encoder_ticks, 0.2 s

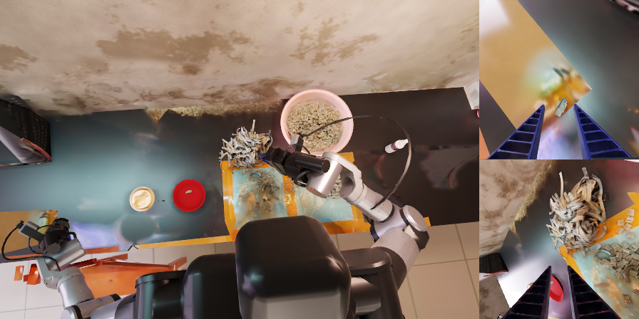R joints -25 -48 28 -127 -48 64 3, 378 -70 163, 47 48 -74, -46 -58 -67, 24. L joints 10 50 15 -57 35 21 56, 227 768 18, 44 60 -67, 80 -59 0, 43. Camera 141 39 1121, 24 -3 -97, -10 -99 0
1761,1503,2369,605,1502,2778,2088,24,2166,2619,2214,1398,2450,2288,2687,43

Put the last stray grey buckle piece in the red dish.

1761,1503,2369,605,1502,2778,2088,24,2150,2620,2200,1426,2463,2271,2699,44
